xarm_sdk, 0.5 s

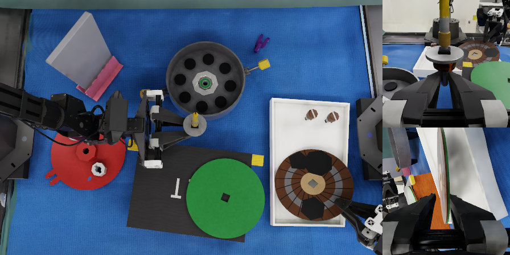R -146 -299 76, 62 63 -46, -32 -33 -89, 16. L -1 3 137, 1 -100 1, -100 -1 1, 7. Camera -141 -7 792, 21 2 -98, 1 -100 -2
right.set_servo_cartesian([-145.7, -299.3, 76.0, -117.4, -0.1, -44.3])
right.set_gripper_position(194)
left.set_servo_cartesian([-0.7, 3.0, 137.1, 49.0, -89.1, 41.6])
left.set_gripper_position(87)

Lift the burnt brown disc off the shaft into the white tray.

right.set_servo_cartesian([-155.7, -307.9, 51.4, -122.2, -0.1, -44.5])
right.set_gripper_position(206)
left.set_servo_cartesian([-0.7, 3.0, 137.2, 44.1, -89.1, 46.5])
left.set_gripper_position(0)
